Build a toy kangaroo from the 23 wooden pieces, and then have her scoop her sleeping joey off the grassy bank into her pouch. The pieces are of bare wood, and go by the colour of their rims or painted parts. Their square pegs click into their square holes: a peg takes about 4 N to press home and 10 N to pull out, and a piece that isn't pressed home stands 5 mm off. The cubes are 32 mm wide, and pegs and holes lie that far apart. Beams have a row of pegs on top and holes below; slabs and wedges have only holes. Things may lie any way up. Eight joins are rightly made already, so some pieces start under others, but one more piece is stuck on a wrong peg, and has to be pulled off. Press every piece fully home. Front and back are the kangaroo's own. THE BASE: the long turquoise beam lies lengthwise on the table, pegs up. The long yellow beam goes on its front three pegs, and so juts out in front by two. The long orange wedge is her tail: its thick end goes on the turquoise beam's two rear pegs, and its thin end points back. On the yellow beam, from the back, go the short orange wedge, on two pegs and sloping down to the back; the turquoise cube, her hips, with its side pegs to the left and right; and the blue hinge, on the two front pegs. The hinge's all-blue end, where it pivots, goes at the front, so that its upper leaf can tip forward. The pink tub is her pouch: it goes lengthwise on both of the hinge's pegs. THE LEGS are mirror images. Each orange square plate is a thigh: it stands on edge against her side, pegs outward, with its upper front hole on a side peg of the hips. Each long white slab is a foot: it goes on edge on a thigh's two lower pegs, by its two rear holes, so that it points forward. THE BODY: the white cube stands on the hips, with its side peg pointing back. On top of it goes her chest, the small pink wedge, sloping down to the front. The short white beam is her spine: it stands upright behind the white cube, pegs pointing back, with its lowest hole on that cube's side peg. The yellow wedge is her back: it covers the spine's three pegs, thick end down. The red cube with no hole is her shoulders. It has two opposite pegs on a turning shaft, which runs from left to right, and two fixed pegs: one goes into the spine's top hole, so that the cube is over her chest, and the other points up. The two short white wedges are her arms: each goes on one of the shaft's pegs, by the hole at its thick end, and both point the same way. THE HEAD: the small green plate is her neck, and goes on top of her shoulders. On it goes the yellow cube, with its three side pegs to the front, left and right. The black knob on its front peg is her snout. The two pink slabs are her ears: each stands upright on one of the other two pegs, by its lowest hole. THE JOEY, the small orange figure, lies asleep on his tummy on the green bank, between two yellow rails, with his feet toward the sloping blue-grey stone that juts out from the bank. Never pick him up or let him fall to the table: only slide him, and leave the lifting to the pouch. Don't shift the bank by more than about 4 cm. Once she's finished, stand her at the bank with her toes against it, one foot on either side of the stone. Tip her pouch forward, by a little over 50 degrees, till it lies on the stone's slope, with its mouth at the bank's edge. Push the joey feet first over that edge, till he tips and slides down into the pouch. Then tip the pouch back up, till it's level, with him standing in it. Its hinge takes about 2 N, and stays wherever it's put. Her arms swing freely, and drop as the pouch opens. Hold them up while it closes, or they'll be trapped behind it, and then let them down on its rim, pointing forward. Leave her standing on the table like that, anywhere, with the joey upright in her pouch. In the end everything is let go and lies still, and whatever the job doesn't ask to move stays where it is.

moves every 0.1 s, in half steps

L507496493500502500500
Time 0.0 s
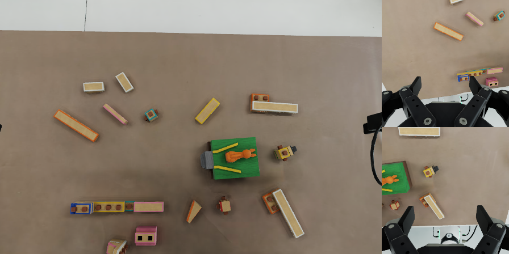C581 R603624266499600495600501495088e601577154 L394628267505599489599493485088e397579159

L514492485500506500500
R488498496501498502500 L535480466502514499500
R477494492499494503500 L552470445502522499500
R477494492499494503500 L544470445502518499500
R455488480502490506494 L551474430503522498492
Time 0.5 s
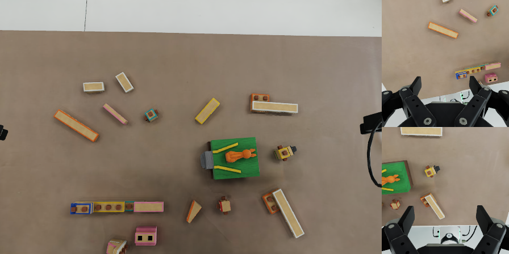C581 R600624266499600495600501497088e601577154 L400625264505599489597493477088e397579156

R433482471501486509494 L556482422503528498492
R429480464502484510494 L553490422503528498493
R418474455502482513500 L554502424503528498500
R415472447501480516500 L549516427505528497500
R408472442503478518500 L547526431505530497500
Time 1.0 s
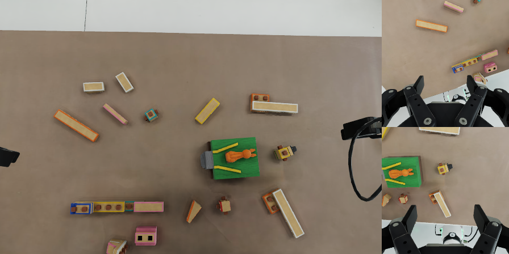C581 R587621264496600495600504506082e600576152 L408624255504599489592492462080e398577147

R430478449503482515500 L537524445505524497500
R429484447503480515500 L538532447508526497493
R424488446501478516500 L541538447509528496493
R412490444503476518500 L546546444509532496493
R434492454503482515500 L536536451507524495500
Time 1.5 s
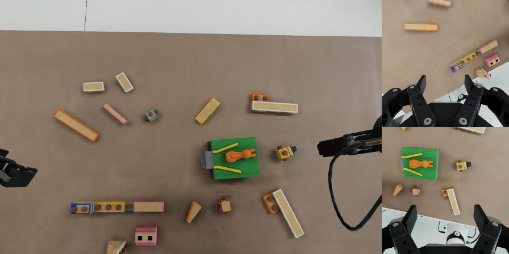C581 R573619258490599495598510518082e599576147 L415630248502599489585493447073e399577139

R432502455504480517494 L537536448507526495500
R428510455508476519494 L540538445508528494500
R418516452509472520495 L546544444508532494500
R413524448509470520500 L552548437508534494494
R412530447510468522500 L552550435508536494494
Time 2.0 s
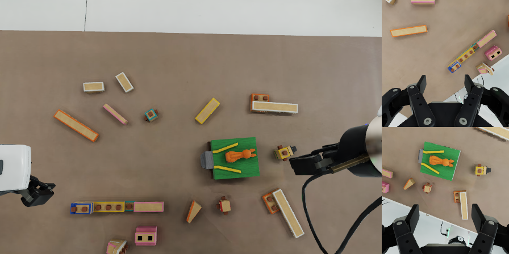C581 R558622252483598495593517533076e599575143 L421638241501600490574493433070e398577131

R414534446510468522500 L552550435508536494494
R440524456508476519500 L540534448507526493500
R442524455508476519494 L538536449507524493500
R436524457509476520494 L538538449507526493500
R424528453513472523494 L543546446507530493500
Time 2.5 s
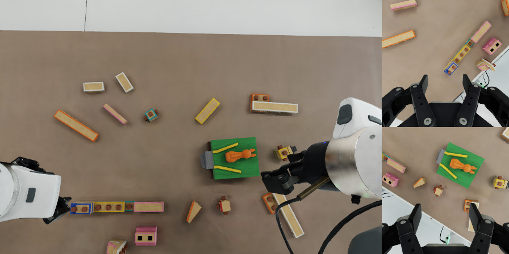C581 R545628247475597496584524548070e600575138 L427646235500600491561493421067e397578125

R442522458511478519500 L536536453507524493500
R440524456511478519500 L536542453507524493494
R436524454511476519500 L534550454507526493494
R425526452515472521500 L537562452507528493494
R444520458511480516500 L530548459507522493500
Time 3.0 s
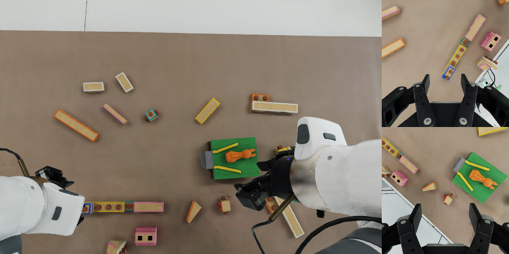C581 R532634243468595496574528562070e600575135 L432656230499600493548494412061e395578121

R443520457513478518495 L529554461507522493500
R438520456514476520495 L527560462507524493500
R426524454515474521495 L529572458507526493500
R445518460513480518500 L525556463507520493500
R444520458513480518500 L525560463505520494500
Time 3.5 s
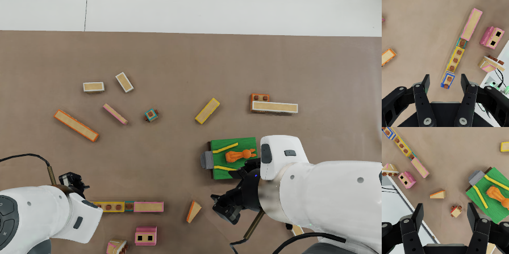C581 R519640238461592497562529573065e601575133 L436668226498600494536495407061e395578120

R442520458514478520500 L525562463507522493500
R429522454516474523500 L529572461507526493500
R448516460513480518500 L525556466505520494500
R448522460514480517500 L527560465505520494500
R447526462514480517500 L528564466505522494500
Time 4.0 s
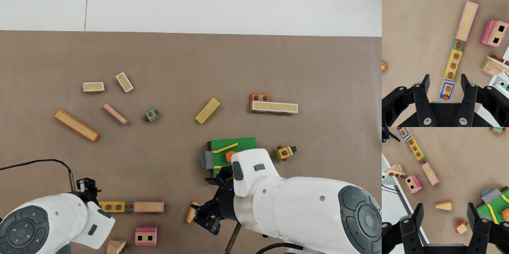C581 R507646233454589498549528583065e601575133 L439681222498600496524496403061e394578120

R435534460516478520500 L532576466505526494500
R435548460516478520494 L533584463504526495500
R439558465517478517494 L534588464503526493500
R442566469516480516495 L536590468501526494500
R459548480511486512500 L530566477501518494500
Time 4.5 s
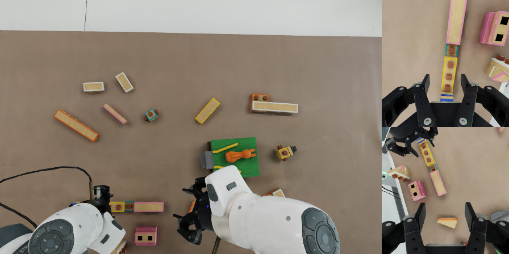C581 R496656226446584499534523591060e600575133 L442695217498600498508499400061e394578122

R460554484509486513500 L528558481501514494500
R456558486509486513500 L526552485501514494500
R451568485513484515500 L526552485501514494500
R460558489510488510500 L524542486499512496500
R459562487510488510500 L521532488499508496500
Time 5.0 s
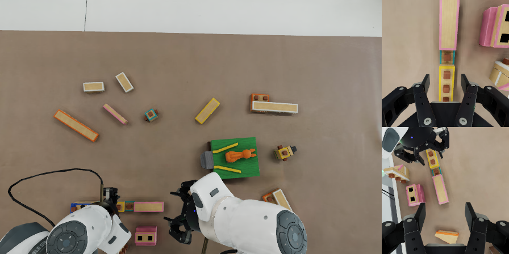C581 R488667223442581499525519595060e597575138 L444704216498600499501499400061e396577127

R455562488511488512500 L519524492499506496500
R448570485515486514500 L517520493499504496500
R460556489511488509500 L516516491
R460562489511488509500 L516512491
R456562489512488511500 L516508491
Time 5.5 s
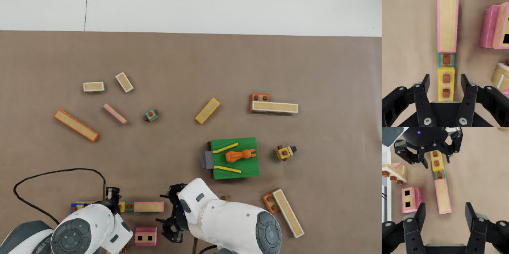C581 R481679220437578499516514598060e591576144 L444707215498600498500498400061e397577129

R450570488515486514500 L514506493
R460556491511490509500 L514506493
R455560492513490508500 L514504493
R451558495514490510500 L508504494
R446558496515490511500 L503502498
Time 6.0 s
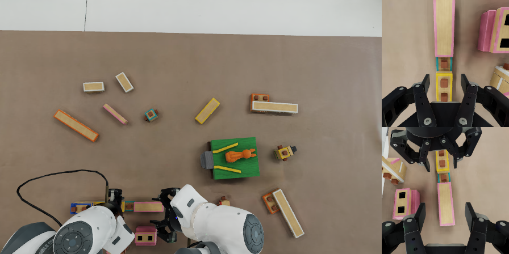C581 R474691216433574499507507599060e583578150 L446707214499600499499499400061e397577129

R452552497511490509500
R455546502509492506500
R459536507507496507500
R461528507507498507500
R467524506507498507500
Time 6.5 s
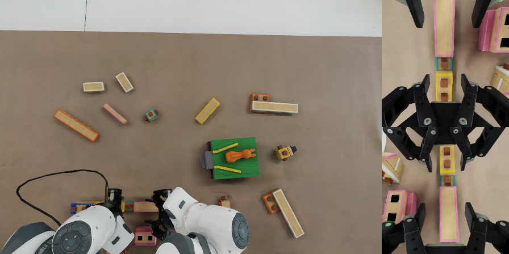C581 R468700215431572499501503600060e576581155 L446707215500600499499499400061e397577129

R472520505506498505500
R475516505506498505500
R477510506505500504500
R479510508505500504500
R477510506
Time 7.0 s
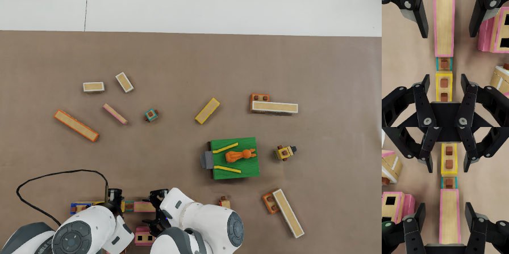C581 R466704214430572498499502600060e573583158 L446707215500600499499499400061e397577129

R477510506
R480506506
R484504509
R487500509
R488498508
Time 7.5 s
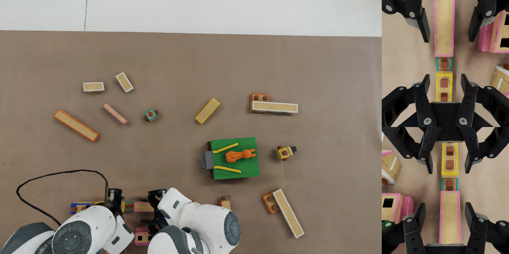C581 R465705214430571498499501600060e572584159 L446707215500600499499499400061e397577129

R488496508
R488496508
R490498507
R493500505
R497502502
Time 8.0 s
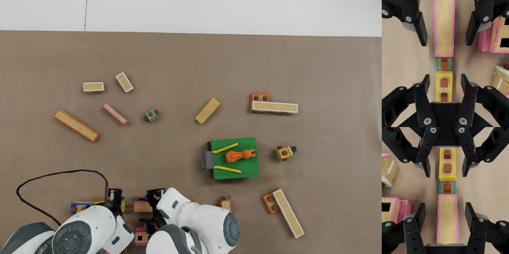C581 R463704215429571500500500600060e571584159 L446707215500600499499499400061e397577129

hold
hold
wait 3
R496502501 L501504502
R492506503 L501510504
R488510504 L501516504
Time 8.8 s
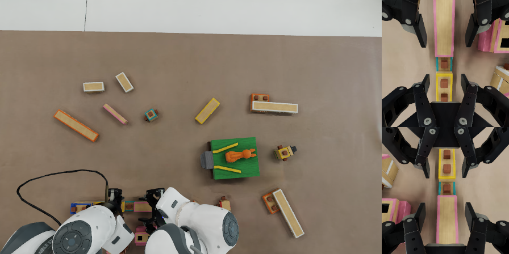C581 R463705215429571500500500600060e571585160 L446708215500600498499498400061e397577130

R485514503 L501520504
R483516504 L499522503
R483516504 L499518503
R486514505 L498516501
R488512504 L497514502
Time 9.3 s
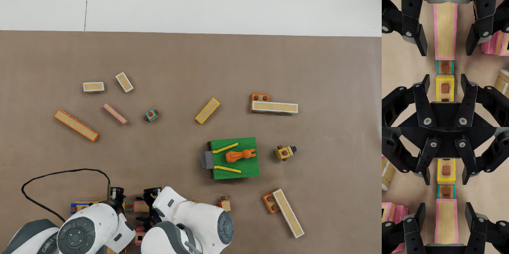C581 R460707216429571500500500600060e568586161 L447711215500600498499498400061e398577133

R492508503 L496510501
R494504502 L496506501
L496504501
L496502501
L496500501
L496500501
L496500501
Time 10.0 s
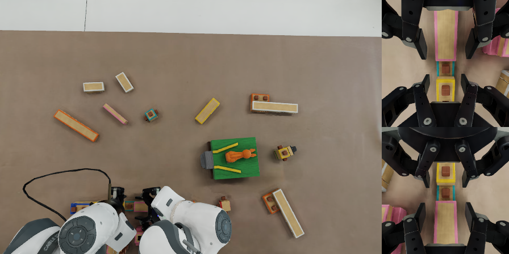C581 R460708216429571500500500600060e568587162 L447712215500600498499498400061e399577134

L494500499
L494500499
L496500501
hold
L497498502
L497498502
L497498502
L497498502
L497498502
L498498501
L498498501
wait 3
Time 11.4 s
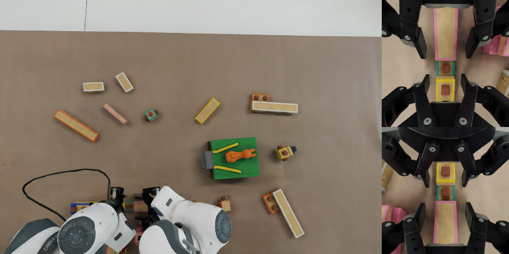C581 R459708216429571500500500600060e567587162 L446712215500600498499498400061e399577134

R500500500500500500460 L498498501503502501460
R500500500500500500460 L500498500503502501460
R500500500500500500460 L499498498501500502460
R500500500500500500460 L498498497500500500460
R499500496500500500470 L496498498500500500468
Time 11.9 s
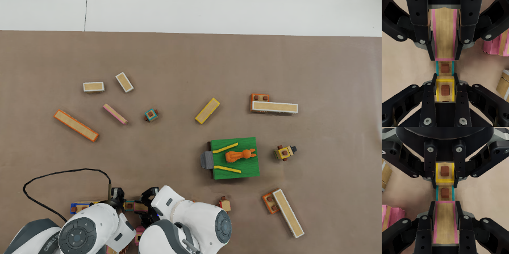C581 R460708216429571500500500600031e567587162 L446712215500600499499499400032e399577134

R499500496500500500470 L498498497500500500468
R499500496500500500470 L498498497500500500468
R499500496
R499500496
hold
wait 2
